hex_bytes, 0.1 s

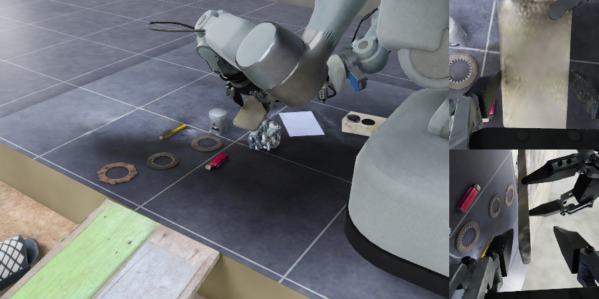R 123 527 1208, -93 28 -23, -20 -94 -29, 47. L 81 550 1171, 31 82 49, 87 -4 -50, 73. Camera 734, 0 50 87, 100 0 0

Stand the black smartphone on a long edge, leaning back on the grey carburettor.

8027FD802800800800956800800800800800800AF1
